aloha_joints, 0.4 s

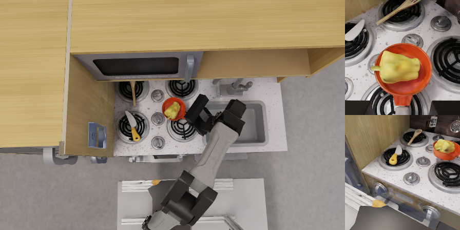R joints -37 120 92 -65 -47 -89, 364 -156 76, 41 61 -68, 79 -61 -7, 16. Camera 225 -72 995, 18 -1 -98, -6 -100 0
[-0.645, 2.096, 1.608, -1.134, -0.823, -1.547, 0.22]

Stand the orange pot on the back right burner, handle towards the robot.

[-0.581, 1.888, 1.293, -0.494, -0.770, -0.908, 0.00]
